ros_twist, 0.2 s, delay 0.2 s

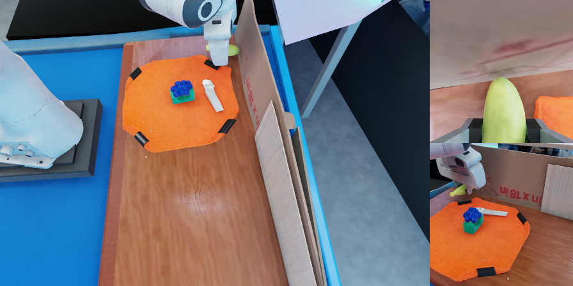R 441 233 31, 13 -2 -99, -12 -99 0, 32. Camera 367 -372 631, 4 46 -89, 100 -7 1

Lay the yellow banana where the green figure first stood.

twist: {linear: {x: -0.028, y: -0.255, z: 0.024}, angular: {x: 0.00, y: -0.01, z: 0.00}}
gripper: {position: 0.029}
